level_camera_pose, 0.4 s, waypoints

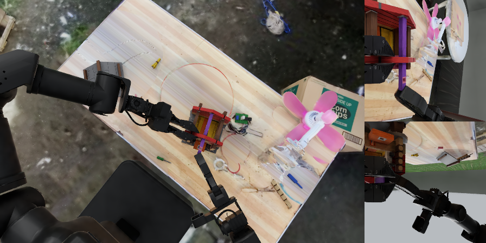R 59 797 12, -44 0 90, -1 -100 0, 11. L 42 802 98, 82 50 -28, -33 0 -95, 12. Camera 985, 0 98 18, 100 0 0
R515699253456500590499400500011 L510701274582550472467500405012

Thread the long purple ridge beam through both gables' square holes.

R515699255456500590500400500000 L510700274582550472468500405000
